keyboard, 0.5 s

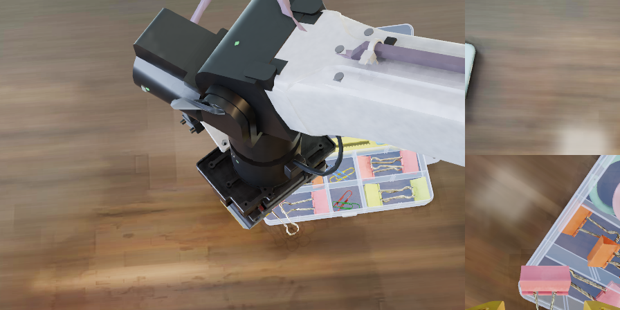R 6 652 221, 2 100 -2, 78 -1 63, 33. L -355 386 233, -3 88 48, 100 -1 7, 94. Camera 707, -4 93 37, 100 4 0

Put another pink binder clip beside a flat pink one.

R> d1 f16 s1
